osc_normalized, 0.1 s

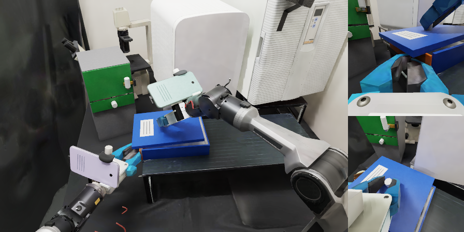R 432 -16 221, 70 31 -64, 44 -90 4, 23. L 380 90 159, 84 -55 -5, -55 -84 1, 0. Camera -219 32 744, 79 -9 -61, -12 -99 -1

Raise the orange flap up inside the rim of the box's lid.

[-0.003, -0.003, 0.001, 0.000, 0.000, 0.000, 0.82, 0.000, 0.000, 0.000, 0.000, 0.000, 0.000, 1.00]
